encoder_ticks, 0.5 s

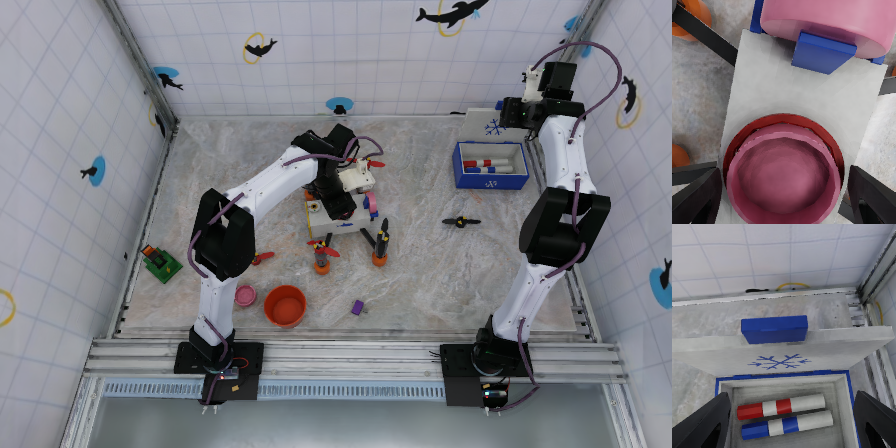R joints -13 115 110 -38 -7 -5, 548 -408 232, 72 -6 -69, -9 -100 -1, 65. L joints -37 118 104 -64 7 30, 348 26 120, 9 -22 -97, -91 -40 0, 67. Camera -172 14 950, 49 2 -87, 1 -100 -2
1905,3362,3300,1613,1972,1997,65,1629,3391,3233,1320,2132,2388,67

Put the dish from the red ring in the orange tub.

1904,3365,3322,1625,1948,1982,66,1629,3391,3233,1320,2132,2388,67
